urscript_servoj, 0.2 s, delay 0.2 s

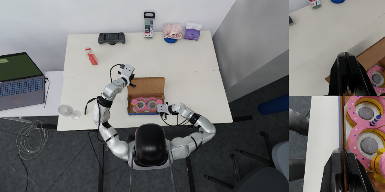R joints -47 -72 49 -22 43 26 46, 222 -68 69, -1 71 -70, 100 -3 -4, 3. L joints -98 51 -44 21 -84 70 2, 410 73 250, 64 -46 -61, -58 -82 1, 0. Camera 34 27 1016, 31 -1 -95, -4 -100 0
servoj([-0.8169, -1.2575, 0.8550, -0.3896, 0.7480, 0.4505, 0.8065]) # right
rq_move(246) # right
servoj([-1.7095, 0.8985, -0.7593, 0.3652, -1.4575, 1.2201, 0.0376]) # left
rq_move(255) # left

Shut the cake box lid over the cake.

servoj([-0.8165, -1.2534, 0.8524, -0.3907, 0.7403, 0.4433, 0.7950]) # right
rq_move(255) # right
servoj([-1.7062, 0.8743, -0.7974, 0.3987, -1.3931, 1.1752, -0.0140]) # left
